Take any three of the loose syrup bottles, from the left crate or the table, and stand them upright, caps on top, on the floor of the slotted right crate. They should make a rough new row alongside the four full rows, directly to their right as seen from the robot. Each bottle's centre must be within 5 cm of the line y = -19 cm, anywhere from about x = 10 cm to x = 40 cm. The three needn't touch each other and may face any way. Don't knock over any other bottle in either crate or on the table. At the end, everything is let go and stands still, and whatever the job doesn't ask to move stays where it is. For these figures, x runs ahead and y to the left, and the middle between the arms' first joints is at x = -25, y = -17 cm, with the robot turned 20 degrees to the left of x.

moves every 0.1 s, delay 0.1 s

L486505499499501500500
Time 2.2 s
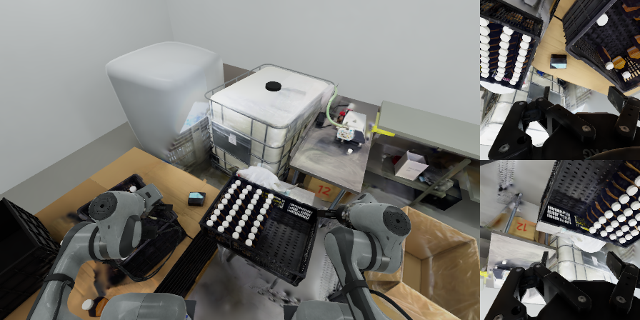C547 R598686344500586551400498505087e578644194 L417688351501589546400500503088e425644200

L472510498497503501500
L462514497496504501500
L465512498497504501500
L467511498497503501500
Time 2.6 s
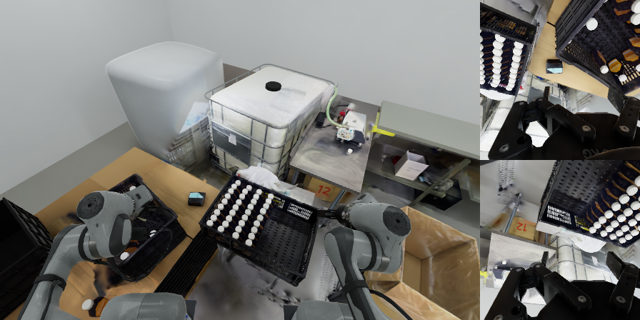C547 R598686344500586551400498505087e578644194 L407692350503590543400499507088e424642202

L466511498497503501494
L465512498496504501494
L466511499497504501500
L466512498497504501500
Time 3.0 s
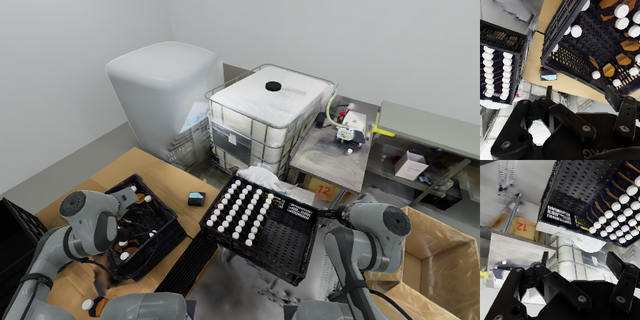C547 R598686344500586551400498505087e578644194 L393697349504592539401499512081e423638206

L466512498497503502500
L465512498497503501500
L466511499497504501500
L466511498497504501500
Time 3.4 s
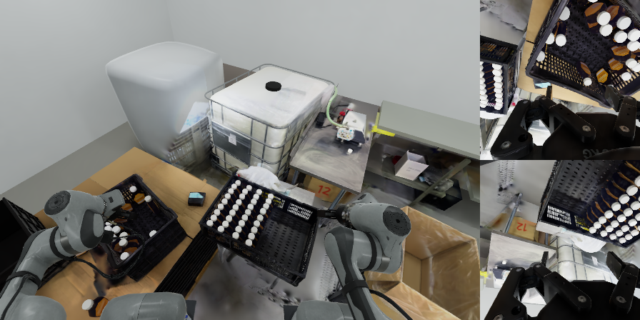C547 R598686344500586551400498505087e578644194 L379702348504594535402498517081e420633212

L467512499496503501500
L467512499496503501494
L465512499497504501494
L465511499497504501500
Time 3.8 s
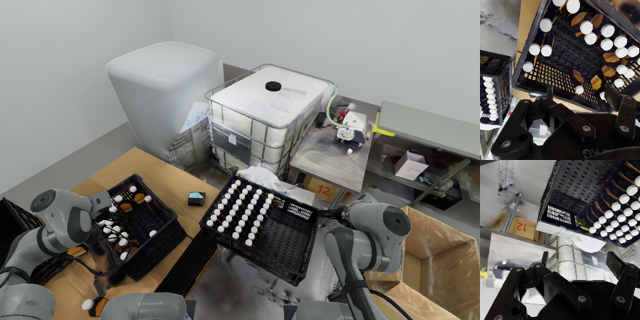C547 R598686344500586551400498505087e578644194 L365707347504595529402497522077e416628220

L466512498497504501500
L466512499497504501500
L466512499497503501500
L466512499497503501500
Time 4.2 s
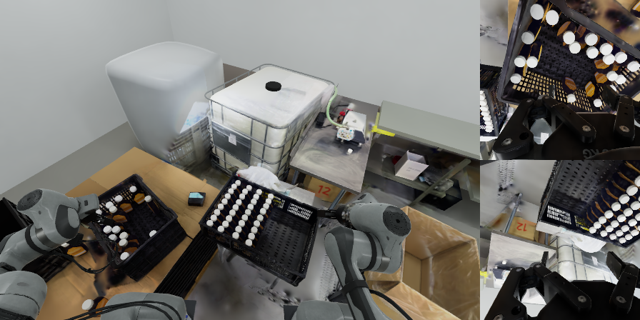C547 R598686344500586551400498505087e578644194 L351712346504597525404497527075e412625229

L467511500497504501500
L467511500497504501500
L466512499497504501495
L466512499497504501495
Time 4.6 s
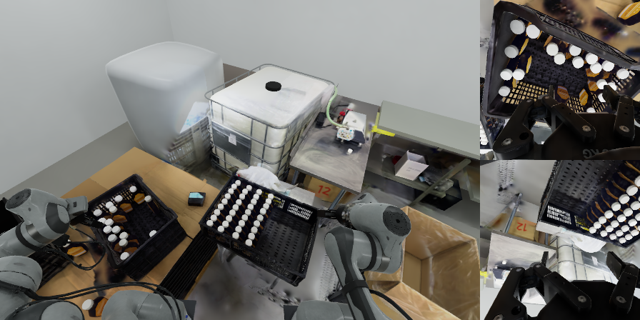C547 R598686344500586551400498505087e578644194 L338717345504598520405497532075e407622240

L466512499497503500500
L466511500497503500500
L466512499497504501500
L469512499497503501500
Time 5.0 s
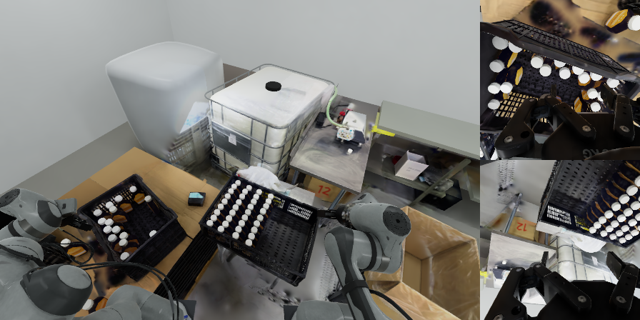C547 R598686344500586551400498505087e578644194 L324722344503599516407497537070e404620253

L480507500
L479505501498502501500
L484505499
L476510497498503500500e463514484
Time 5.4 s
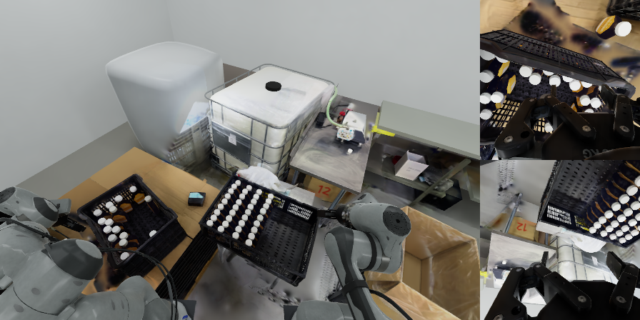C547 R598686344500586551400498505087e578644194 L315725344502599513408497540070e402621264

L471511497497503500500
L465512498496503500494
L464511498496504501494
L466509498496504501495
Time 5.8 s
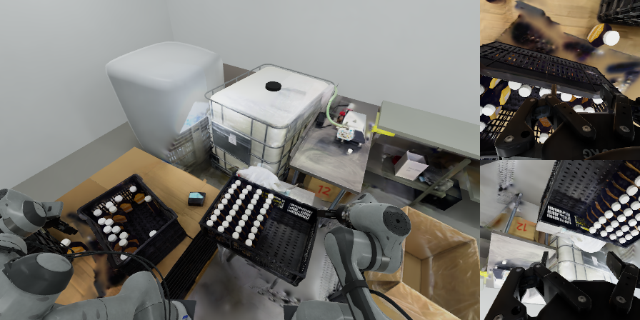C547 R598686344500586551400498505087e578644194 L303730343503600509410498545066e386628259

L466511498496503501500
L465512498497503501500
L468510498497503501500
L480505499498502500500
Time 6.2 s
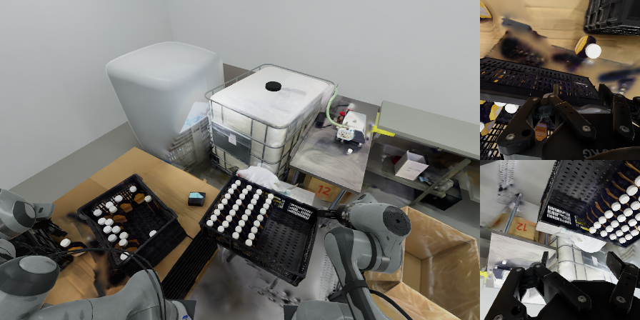C547 R598686344500586551400498505087e578644194 L289735342501600504413499549064e375636260

L484504499498502500500
L484504499
L483506499498501501500
L486506500
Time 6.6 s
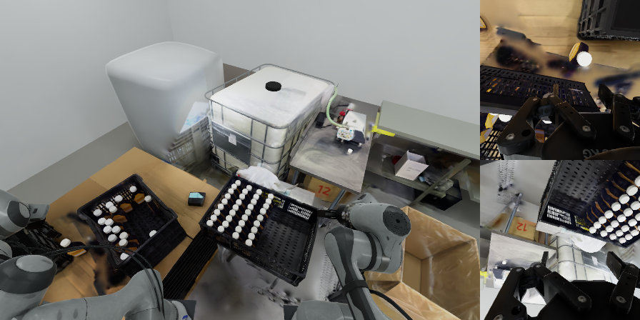C547 R598686344500586551400498505087e578644194 L282737341501600502414500551064e369641262

L490503500498502501500e491510501
L491501500e492509500
L492502500
L492502500
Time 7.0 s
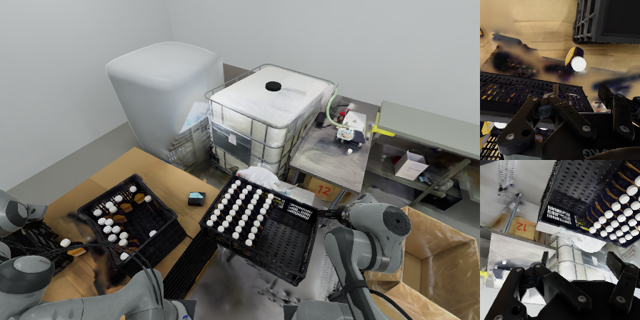C547 R598686344500586551400498505087e578644194 L278739341500600500415500552064e366645263

L492501499499501500500
L493502500
L496502500
L498501501
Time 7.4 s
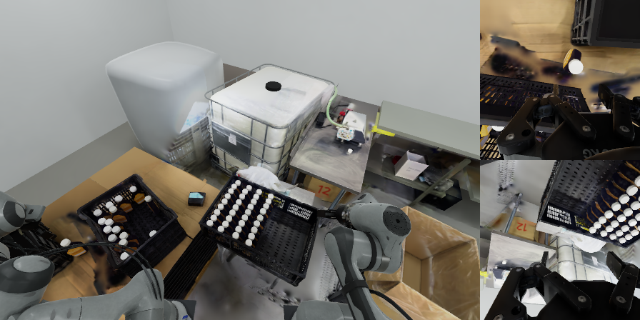C547 R598686344500586551400498505087e578644194 L276740341501600500415501553064e364647263

hold
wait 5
L496514499496500502500
L491529499492500505500
L491532502493500505500
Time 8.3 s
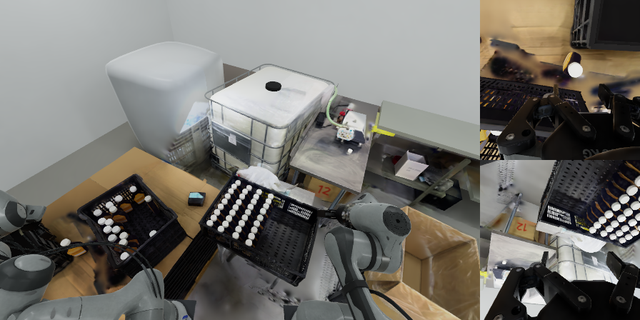C547 R598686344500586551400498505087e578644194 L275743340499600496415501553064e364648265

L493530503494500505500
L494528496493500505500
L496528499493500505500
L499532503496500503500
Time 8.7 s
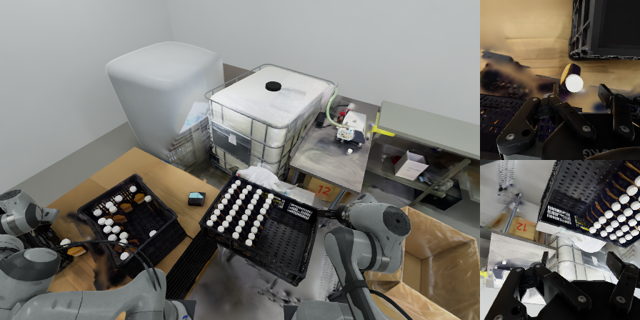C547 R598686344500586551400498505087e578644194 L272756340492599485416501554064e360653270

L498531500498499502500
L498529499499499501500
L499525501e491515499
L499519501e493513498
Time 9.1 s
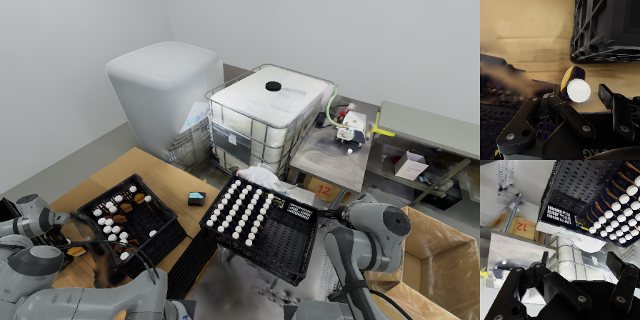C547 R598686344500586551400498505087e578644194 L272769341490598481415501553064e358658273

L499514500
L499510500
L499502501500500501460
L500500501500500501460
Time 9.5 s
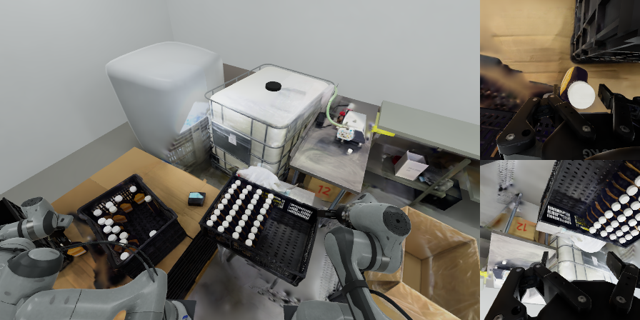C547 R598686344500586551400498505087e578644194 L272774341489598481415501553062e356662273

L500500500500500500460
L500500499500500500460
L500499500500500500460
L500499500500500500463
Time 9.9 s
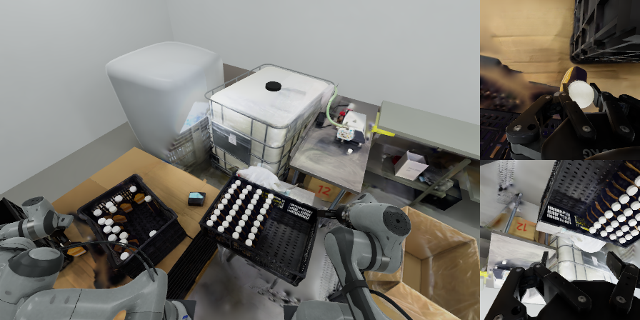C547 R598686344500586551400498505087e578644194 L272774341489598481415501553037e356662273

L500499500500500500463
L500500500500500500463
L500500500
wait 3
L501490500
L501481500
L501464500
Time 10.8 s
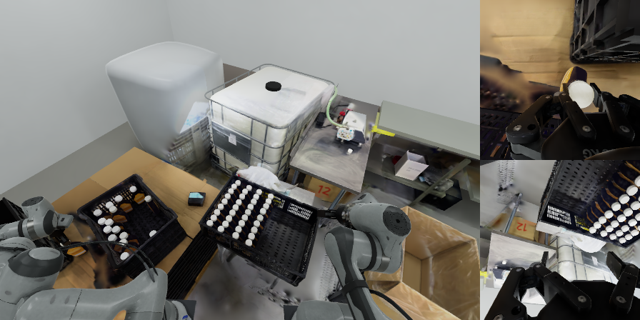C547 R598686344500586551400498505087e578644194 L272773341489598481415501553037e356661273

L501455500
L502450500
L503450501
L503449502e509485493
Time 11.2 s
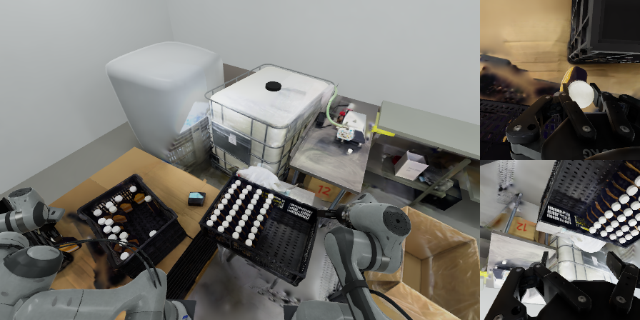C547 R598686344500586551400498505087e578644194 L272755341489598481415500553037e360653272

L502449503e508487494
L502449502
L502450502
L507449503
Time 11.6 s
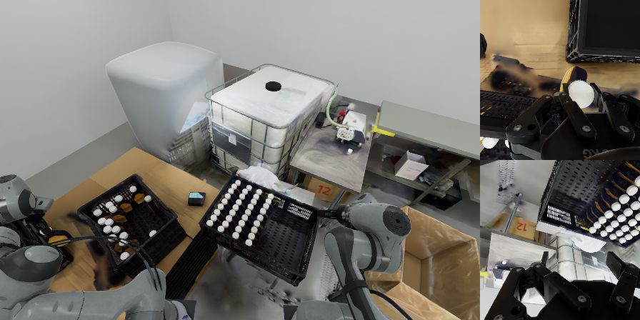C547 R598686344500586551400498505087e578644194 L273734342489598481415500553037e364647270

L508450502
L521458501
L532463501
L541469500e527473485
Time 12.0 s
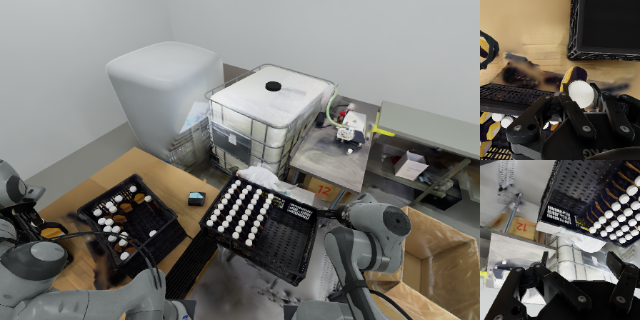C547 R598686344500586551400498505087e578644194 L278715343489598481415501553037e371640271

L542470499e530474485
L539481499
L537490498
L532495501
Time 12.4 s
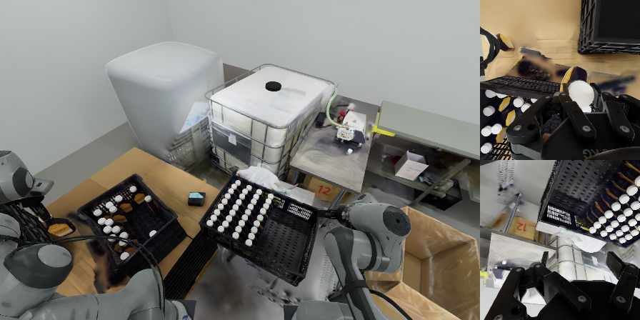C547 R598686344500586551400498505087e578644194 L295705343489598481415501553037e383630266

L532497500
L533497500
L533499500
L533499500e539485505
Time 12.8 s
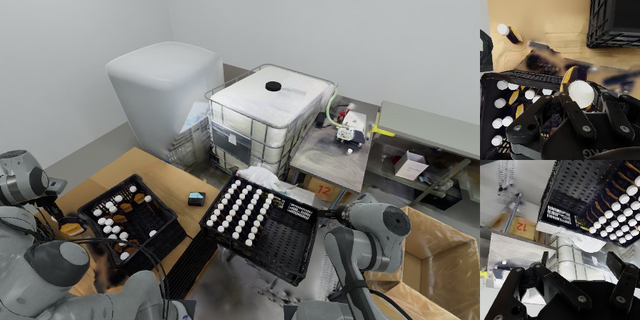C547 R598686344500586551400498505087e578644194 L309704344489598481415501553037e395623266

L531498500e534488502
L520499499
L518498500
L525497501
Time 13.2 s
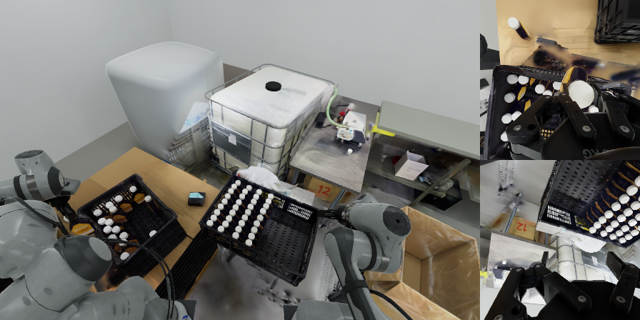C547 R598686344500586551400498505087e578644194 L320704344489597481415501553037e406619266

L534498500
L531498500
L517498500
L513497500
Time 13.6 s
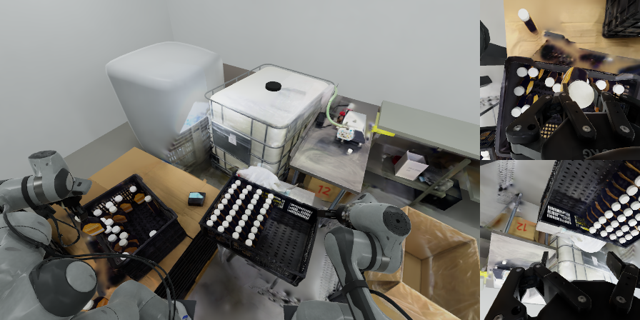C547 R598686344500586551400498505087e578644194 L332704344489598481415501553037e404620256

L513497500
L516498500
L512497499
L508497499
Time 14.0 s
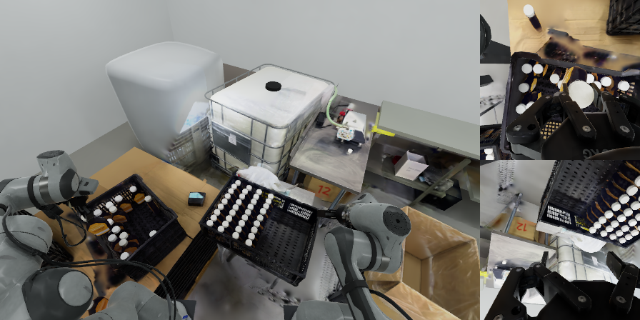C547 R598686344500586551400498505087e578644194 L338704344489598481415501553037e403620252

L507497499
L506497500
L507497500
L507497500
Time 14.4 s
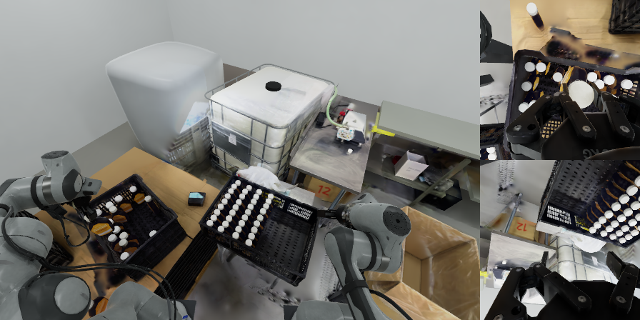C547 R598686344500586551400498505087e578644194 L341704344489598481415501553037e403620250

L505497499
L502497499
L499497499
L499497499
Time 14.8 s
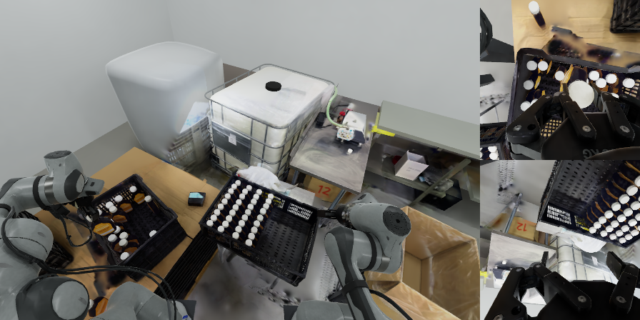C547 R598686344500586551400498505087e578644194 L343704344489598481415501553037e403621249

L499497499
L500497500
hold
hold
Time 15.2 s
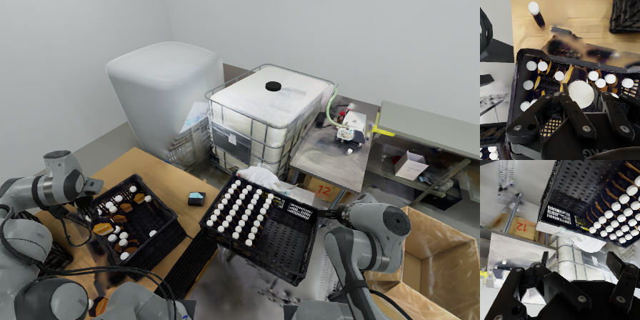C547 R598686344500586551400498505087e578644194 L343704344489598481415501553037e403621248

hold
L515500500500498500490
L530500501500496500490
L539500501501495500490
L536501500501495500490
L535501500500495499490
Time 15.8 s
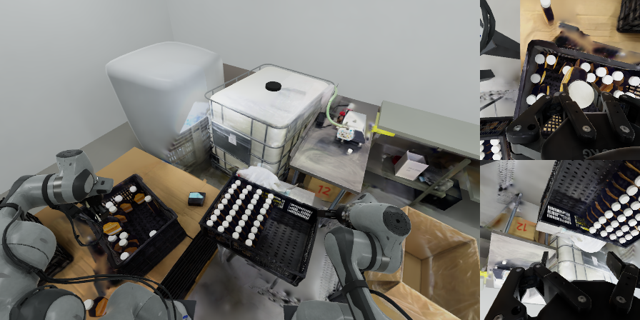C547 R598686344500586551400498505087e578644194 L354703344489598481412500548037e404621245

L536501501500495499490
L536500502500495500490
L536500500501495500490
L536501499500495499490
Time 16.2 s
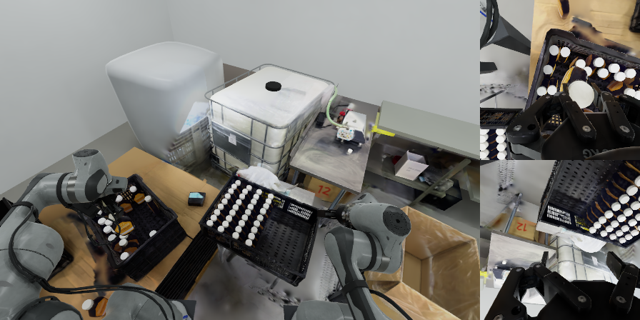C547 R598686344500586551400498505087e578644194 L368703345491598480409500542037e404622242

L536501500500494499490
L536501501500494500490
L537500502500495500490
L537500500500495499490
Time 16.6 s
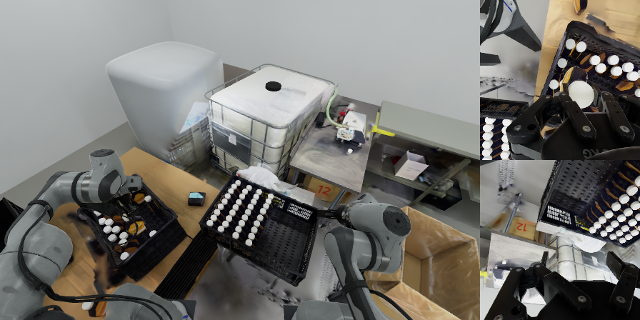C547 R598686344500586551400498505087e578644194 L383703345492598479406500534037e405622240

L536500501500495499490
L536500501501495500490
L537501501500495500490
L537501500500495499490
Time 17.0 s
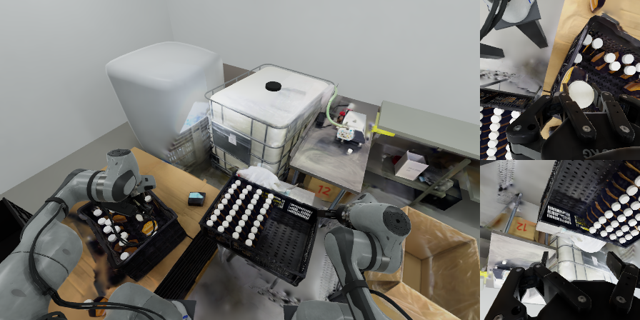C547 R598686344500586551400498505087e578644194 L398703345494598479404500527037e406622239

L536501501500495499490
L536501501500495499490e508497502
L537502501500495499490e508497502
L536504502500495499490
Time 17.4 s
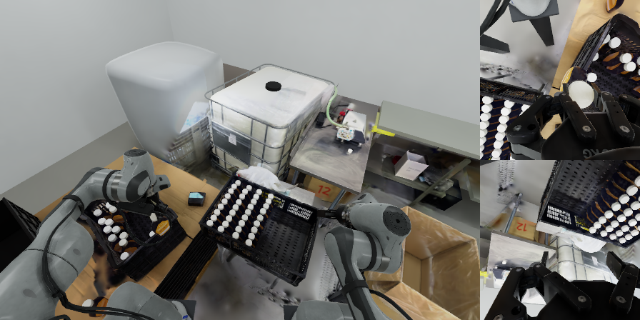C547 R598686344500586551400498505087e578644194 L412703345496598479402500520037e407622239

L535505502500495500490
L536505502500495500490
L536505502500495500490
L536506502500495499490
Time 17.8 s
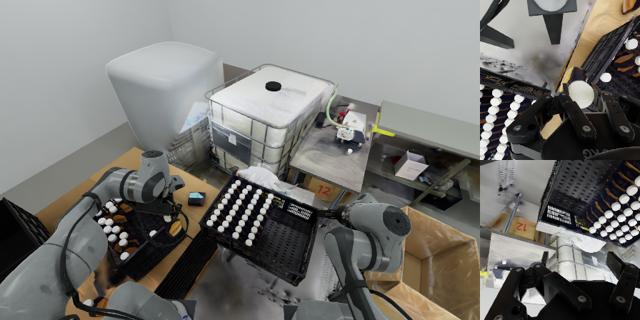C547 R598686344500586551400498505087e578644194 L427705345496598478401499513037e410621241

L536507502500494499490
L535508502500494499490
L536508502500495499490
L536507502500495499490
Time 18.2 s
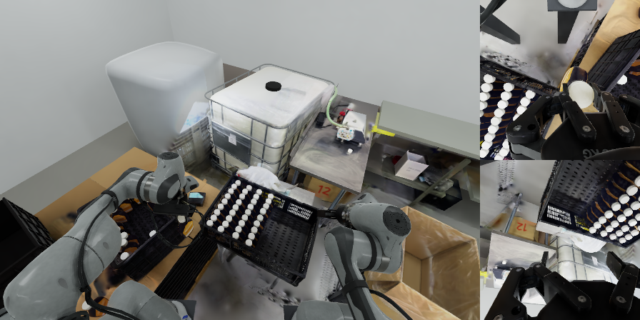C547 R598686344500586551400498505087e578644194 L441708345499598478400500506037e412619244

L536506502500495499490
L535506502500495500490
L536507503500494500490
L536507502500495499490
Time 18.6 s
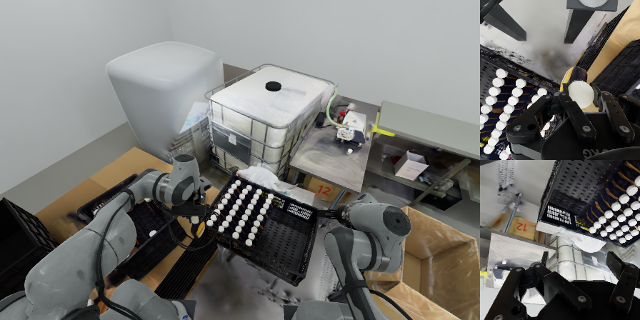C547 R598686344500586551400498505087e578644194 L455710345500598478400500499037e415618248

L536507502500495499490
L535506502500494499490
L536505503500494500490
L536506502500495499490
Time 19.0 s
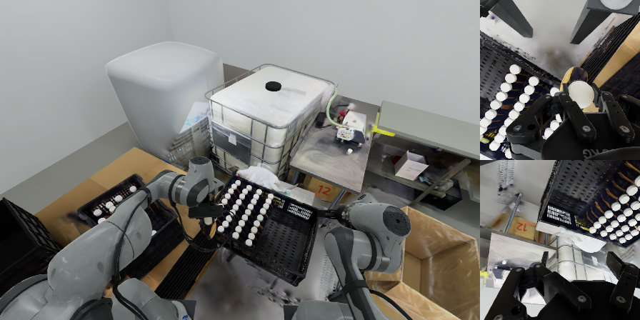C547 R598686344500586551400498505087e578644194 L470713345502598479400500491037e419617253

L536507502500495499490
L535507502500494499490
L535506503500495500490
L536506503500495500490
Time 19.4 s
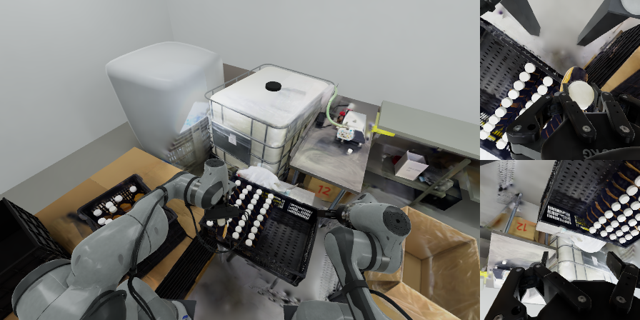C547 R598686344500586551400498505087e578644194 L484716346503598479401500484037e424616259

L536506502500494499490
L536506502499494499490
L535506503499495499490
L535506503500495500490
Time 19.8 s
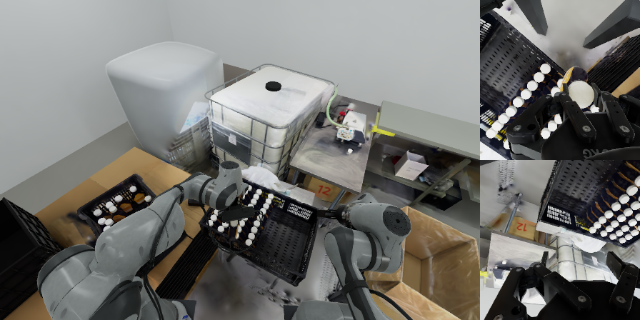C547 R598686344500586551400498505087e578644194 L499718346505598479403500477037e430616265

L536507502500494500490
L536506501500494499490
L535506503500495499490
L535506504500495500490
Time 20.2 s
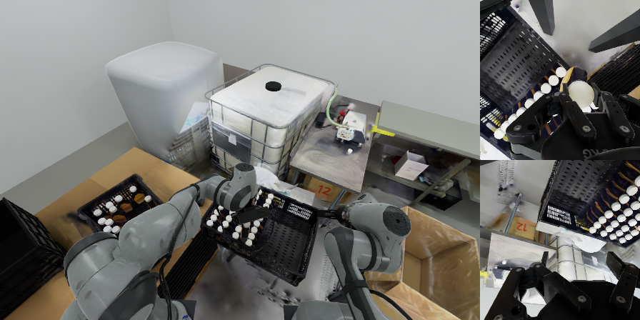C547 R598686344500586551400498505087e578644194 L513721346507598480405500470037e436617271

L536506502499494500490
L536506503500494499490
L534510503500496499490
L533512502
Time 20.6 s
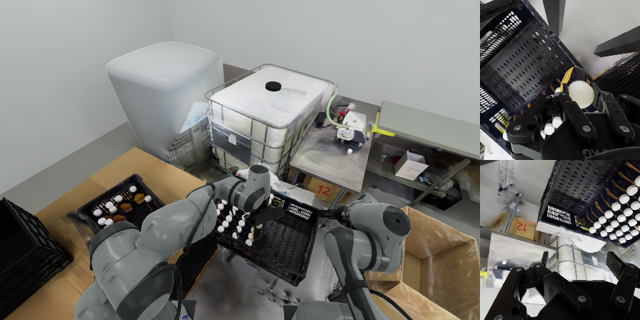C547 R598686344500586551400498505087e578644194 L527723346508598480407500463037e444619277

L534513502
L529519503
L523525503
L519528503
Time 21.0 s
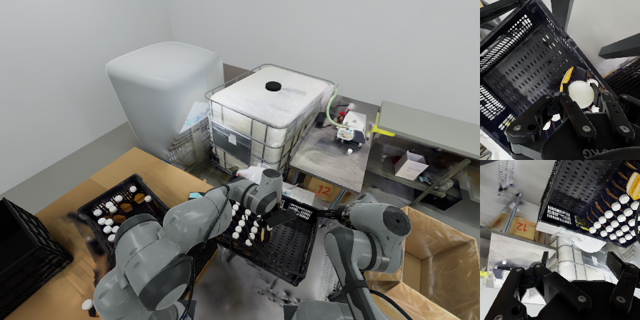C547 R598686344500586551400498505087e578644194 L540730346508598480407500462037e452622283

L513531502
L505532502
L499535502
L500535502
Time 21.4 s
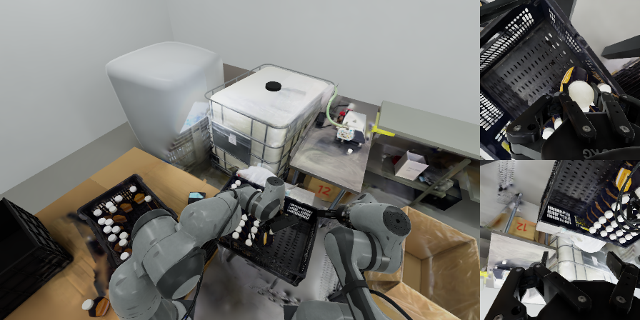C547 R598686344500586551400498505087e578644194 L544743346508598480407500462037e458626288

L501536501
L501536500
L500536500
L500534501e508512516
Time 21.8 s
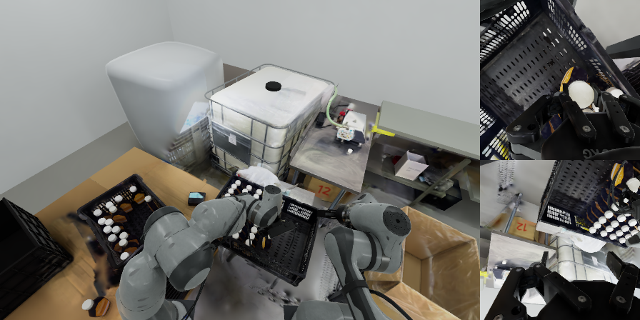C547 R598686344500586551400498505087e578644194 L544758346508598480407500462037e462630293

L500531502e507512515
L500520502
L500516502
L501514501
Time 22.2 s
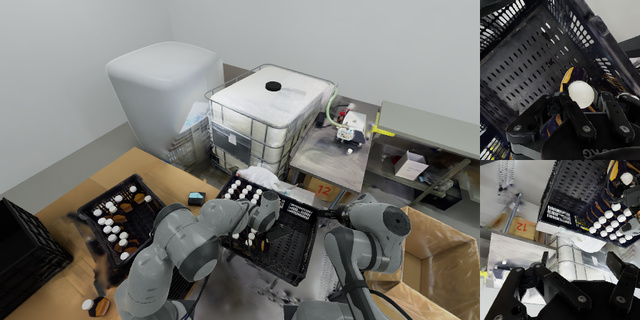C547 R598686344500586551400498505087e578644194 L544769346508598480407500462037e466634298

L500517502
L500515502
L500509502
L500505501
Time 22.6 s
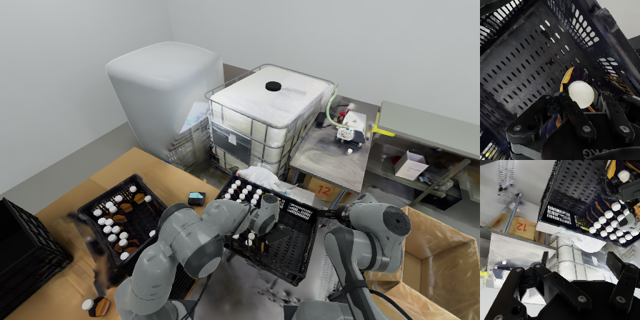C547 R598686344500586551400498505087e578644194 L544775346508598480407500462037e468637300

L500506501
L500507501
L500508501
L500508501
